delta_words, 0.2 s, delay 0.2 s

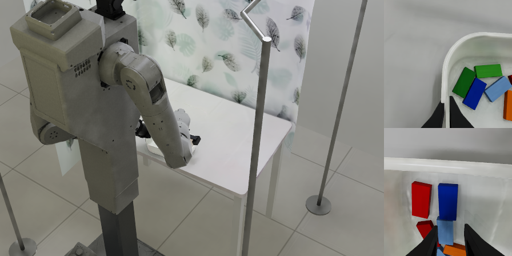R -60 1888 2025, 0 99 16, -40 14 -91, 28. L -209 1865 2088, 36 77 53, 90 -13 -42, 5. Base. Camera 1922, 0 66 75, 100 0 0

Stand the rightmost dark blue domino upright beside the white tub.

R right 4 up 10 away 14 tipleft 3 close 1 L left 2 tipleft 1 close 3 B500500500
